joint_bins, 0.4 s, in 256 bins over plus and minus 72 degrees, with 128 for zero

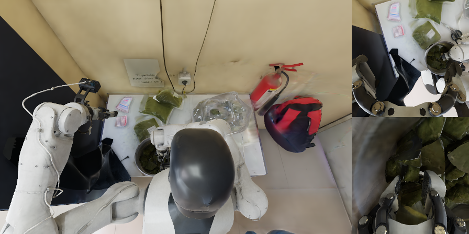R joints 29 -112 -44 -82 -71 -49 -28, 234 105 61, -28 -3 -96, -7 100 -1, 37. L joints 56 50 -87 -107 -55 -6 -68, 354 349 508, 53 -13 -84, -25 -97 0, 120. Camera 15 55 1183, 41 -2 -91, -2 -100 2

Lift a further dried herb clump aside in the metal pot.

125 127 126 129 128 129 129 79 128 128 128 128 128 128 128 255
